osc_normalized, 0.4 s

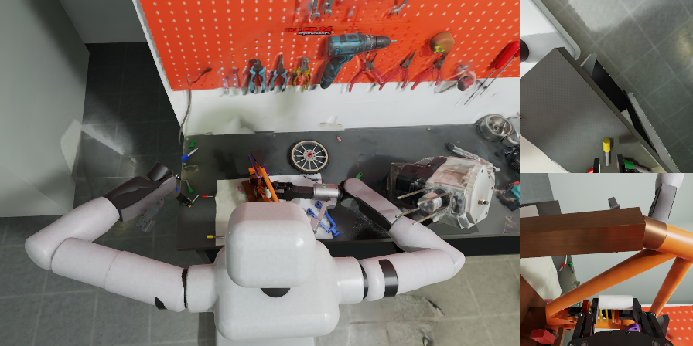R 330 -24 185, 13 99 -6, 10 5 99, 45. L 361 288 56, 15 -11 -98, 60 80 0, 24. Camera -117 42 1152, 47 -3 -88, -5 -100 1

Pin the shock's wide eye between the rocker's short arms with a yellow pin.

[0.038, 0.008, -0.016, 0.000, 0.000, 0.000, 0.13, 0.000, 0.000, 0.000, 0.000, 0.000, 0.000, 0.34]
